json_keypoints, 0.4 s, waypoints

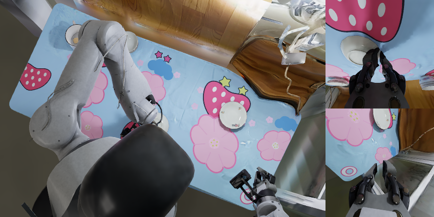R 391 -280 174, 50 45 -74, 82 5 57, 15. L 217 171 16, -1 0 -100, -13 99 0, 0. Camera 149 -18 1470, 10 11 -99, 74 -67 0
{"right": {"points": [331.8, -334.6, 262.6, 377.0, -281.3, 163.5, 405.6, -279.7, 183.6]}, "left": {"points": [218.0, 170.8, 136.1, 215.7, 181.2, 16.1, 218.3, 161.3, 16.0]}}

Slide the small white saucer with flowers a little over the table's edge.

{"right": {"points": [331.7, -334.4, 262.6, 376.4, -281.2, 163.1, 406.0, -279.5, 183.9]}, "left": {"points": [219.1, 154.7, 135.8, 216.9, 164.9, 15.9, 219.5, 145.1, 15.8]}}
